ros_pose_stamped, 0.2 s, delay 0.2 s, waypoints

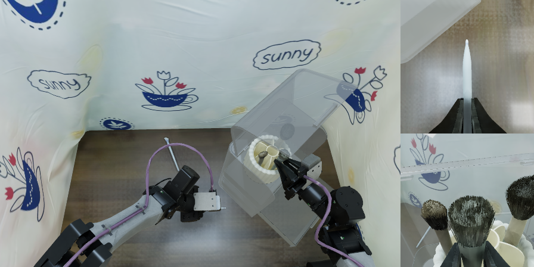R 299 -203 276, 83 54 -10, 54 -84 -4, 18. L 216 4 76, -2 -60 -80, -100 0 3, 6. Camera 60 40 938, 45 -3 -89, -3 -100 2
right_pose: {position: {x: 0.2989, y: -0.2034, z: 0.2758}, orientation: {x: -0.713, y: -0.197, z: -0.641, w: 0.205}}
right_gripper: {position: 0.0178}
left_pose: {position: {x: 0.2162, y: 0.0039, z: 0.0764}, orientation: {x: 0.676, y: -0.667, z: 0.213, w: 0.231}}
left_gripper: {position: 0.0063}

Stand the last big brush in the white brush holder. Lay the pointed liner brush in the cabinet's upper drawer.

right_pose: {position: {x: 0.3009, y: -0.2035, z: 0.2658}, orientation: {x: -0.690, y: -0.200, z: -0.667, w: 0.198}}
right_gripper: {position: 0.0282}
left_pose: {position: {x: 0.2159, y: 0.0046, z: 0.0759}, orientation: {x: 0.675, y: -0.667, z: 0.213, w: 0.231}}
left_gripper: {position: 0.0000}
